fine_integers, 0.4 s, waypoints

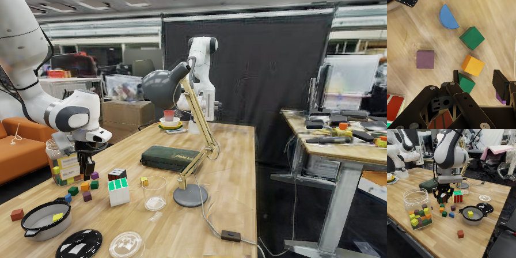R 530 242 75, -8 18 -98, 31 94 15, 48. Camera 144 -467 493, 84 46 -30, 48 -88 2
53015,24189,7450,-4649,-29896,-2503,4808

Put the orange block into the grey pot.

53301,24791,5310,-10339,-28421,-2898,4845
